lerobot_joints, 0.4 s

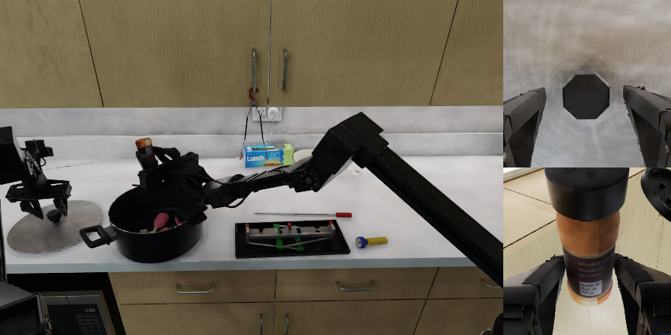R joints 50 62 -32 -3 -36 -175, 509 276 262, 65 75 9, -76 65 4, 37. L joints 31 68 -50 -11 54 28, 567 593 46, 33 3 -94, 12 -99 1, 60. Camera -189 44 591, 88 -3 -47, -3 -100 0
{"right_j1.pos": 49.6, "right_j2.pos": 61.8, "right_j3.pos": -31.7, "right_j4.pos": -3.3, "right_j5.pos": -35.9, "right_j6.pos": -175.4, "right_grip.pos": 56, "left_j1.pos": 31.0, "left_j2.pos": 68.2, "left_j3.pos": -50.1, "left_j4.pos": -11.0, "left_j5.pos": 53.7, "left_j6.pos": 28.3, "left_grip.pos": 89}

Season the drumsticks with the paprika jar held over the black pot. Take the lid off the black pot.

{"right_j1.pos": 49.6, "right_j2.pos": 61.7, "right_j3.pos": -31.3, "right_j4.pos": -3.1, "right_j5.pos": -35.9, "right_j6.pos": -175.6, "right_grip.pos": 0, "left_j1.pos": 31.0, "left_j2.pos": 68.2, "left_j3.pos": -50.1, "left_j4.pos": -11.0, "left_j5.pos": 53.7, "left_j6.pos": 28.3, "left_grip.pos": 90}
